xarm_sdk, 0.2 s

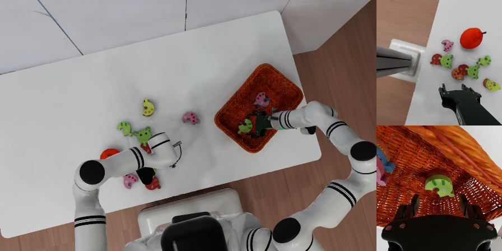R 327 -284 76, 14 45 -88, -95 30 0, 62. L 290 26 72, 0 0 -100, 97 26 0, 63. Camera 198 -24 1417, 13 -3 -99, -22 -97 0
right.set_servo_cartesian([327.2, -284.3, 75.8, -179.7, 28.1, -107.2])
right.set_gripper_position(833)
left.set_servo_cartesian([290.2, 25.5, 72.2, 179.9, -0.1, 105.2])
left.set_gripper_position(842)

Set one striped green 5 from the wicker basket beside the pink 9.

right.set_servo_cartesian([326.3, -279.7, 63.0, -179.7, 28.1, -107.2])
right.set_gripper_position(846)
left.set_servo_cartesian([289.8, 25.4, 72.5, 179.9, -0.1, 105.2])
left.set_gripper_position(845)
